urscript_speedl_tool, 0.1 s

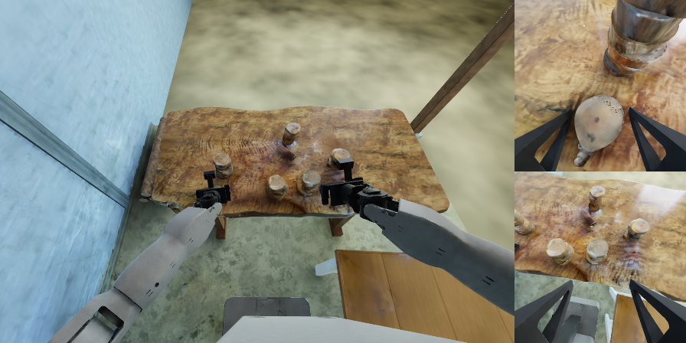R 260 633 330, -10 77 64, 99 -1 16, 89. L -183 828 408, -10 76 64, 99 0 16, 89. Head 0 58. Camera 849, 0 85 53, 100 0 0

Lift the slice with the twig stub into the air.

speedl(in_tool([0.000, 0.000, 0.000, 0.00, 0.00, 0.00]), a=5) # right
rq_move(0) # right
speedl(in_tool([-0.010, 0.004, 0.007, 0.03, 0.01, -0.01]), a=5) # left
rq_move(9) # left
set_head([0.00, 0.00])
